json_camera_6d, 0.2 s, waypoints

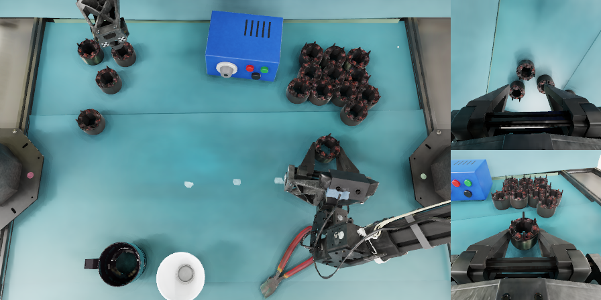R 199 0 669, 15 -83 54, 99 15 -4, 44. L -217 -238 662, 2 25 97, 33 91 -24, 63. Camera 677, 0 -28 -96
{"right": {"position": [0.199, 0.000, 0.669], "rotation": [0.054, -0.540, -0.840, 0.987, 0.155, -0.036], "gripper": 0.044}, "left": {"position": [-0.217, -0.238, 0.662], "rotation": [0.944, -0.324, 0.059, 0.329, 0.913, -0.240], "gripper": 0.063}}

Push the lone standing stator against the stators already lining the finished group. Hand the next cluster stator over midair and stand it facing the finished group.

{"right": {"position": [0.204, -0.001, 0.681], "rotation": [0.054, -0.540, -0.840, 0.980, 0.189, -0.058], "gripper": 0.020}, "left": {"position": [-0.221, -0.234, 0.683], "rotation": [0.942, -0.324, 0.086, 0.335, 0.907, -0.256], "gripper": 0.064}}
